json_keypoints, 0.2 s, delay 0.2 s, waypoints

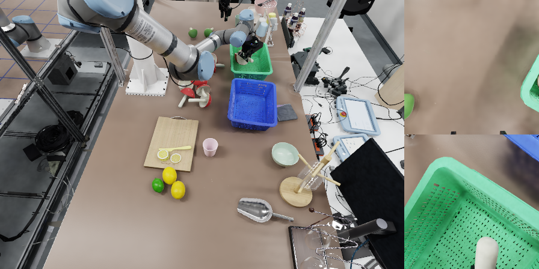R 651 95 145, 22 15 -96, -79 -56 -26, 20. L 485 423 238, 0 0 -100, 49 -87 0, 52. Camera 420 -1130 1011, -3 57 -82, 100 6 1
{"right": {"points": [625.3, 76.8, 260.4, 666.7, 106.1, 149.9, 635.5, 84.0, 139.4]}, "left": {"points": [485.5, 423.1, 357.8, 502.8, 391.3, 237.9, 467.7, 453.8, 237.7]}}

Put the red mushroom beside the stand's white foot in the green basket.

{"right": {"points": [627.4, 80.2, 227.6, 660.6, 103.6, 114.2, 644.8, 92.4, 109.1]}, "left": {"points": [485.0, 423.0, 358.3, 502.8, 390.9, 238.5, 467.4, 454.1, 238.2]}}
